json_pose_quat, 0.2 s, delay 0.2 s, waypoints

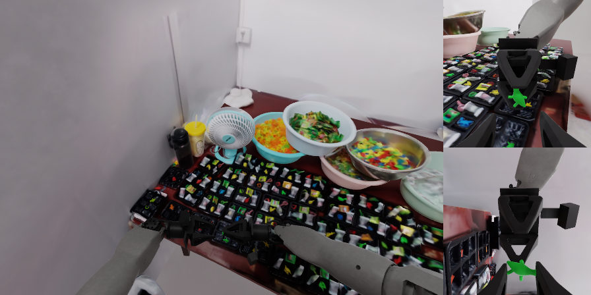R 506 39 117, 3 100 0, 0 0 100, 26. L 507 89 116, -3 -100 0, -100 3 0, 40. Base. Camera 157 58 873, 72 0 -70, 0 -100 1
{"right": {"position": [0.506, 0.039, 0.117], "rotation": [0.009, 0.010, 0.706, 0.708], "gripper": 0.026}, "left": {"position": [0.507, 0.089, 0.116], "rotation": [0.507, 0.494, -0.507, 0.492], "gripper": 0.040}, "base": [0.000, 0.000, 0.000]}

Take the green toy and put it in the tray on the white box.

{"right": {"position": [0.506, 0.038, 0.118], "rotation": [0.008, 0.015, 0.704, 0.710], "gripper": 0.020}, "left": {"position": [0.507, 0.079, 0.116], "rotation": [0.504, 0.498, -0.507, 0.492], "gripper": 0.041}, "base": [0.000, 0.000, -0.001]}
